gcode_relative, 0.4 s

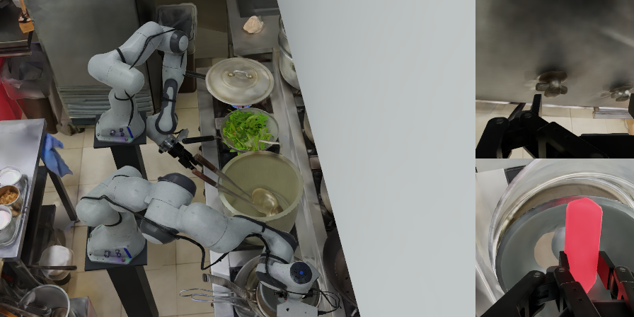R 596 -601 181, 4 18 -98, -98 18 0, 34. L 290 237 -110, 68 -44 -58, -9 -84 54, 88. Camera 321 -1318 1968, 7 61 -79, 99 -11 0

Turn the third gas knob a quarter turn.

T1 G91 G1 X-0.3 Y-0.7 Z-0.1 A-0.3 B0.1 C0.2 S0.1
T2 G91 G1 X1.7 Y-0.6 Z-0.4 A0.0 B0.0 C0.0 S88.3
